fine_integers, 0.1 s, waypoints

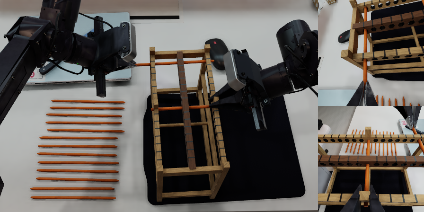R 360 -134 201, -2 86 -51, 100 1 -1, 12. L 467 35 191, 17 -75 -64, -97 -2 -24, 5. Camera 0 2 830, 49 -3 -87, -6 -100 1
35972,-13432,20074,-15818,-15901,-8905,1191,46736,3524,19099,16963,-18577,10285,466

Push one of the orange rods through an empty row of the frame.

35932,-13414,20063,-15889,-15768,-8932,0,46797,1481,19145,16749,-18318,10477,0
